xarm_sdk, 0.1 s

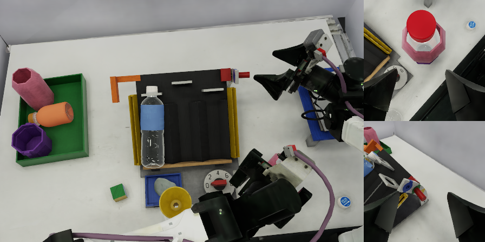R 451 -204 229, 67 74 0, 74 -67 0, 86. L 166 -149 185, 54 -60 -59, -75 -67 -1, 87. Camera 5 46 888, 43 -3 -90, -10 -99 -2
right.set_servo_cartesian([451.1, -204.0, 229.4, 125.2, -89.7, 102.3])
right.set_gripper_position(840)
left.set_servo_cartesian([166.2, -149.4, 185.1, -178.9, -53.9, -49.2])
left.set_gripper_position(846)

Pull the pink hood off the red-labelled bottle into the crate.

right.set_gripper_position(850)
left.set_servo_cartesian([165.3, -152.1, 190.6, -179.3, -54.5, -48.8])
left.set_gripper_position(850)
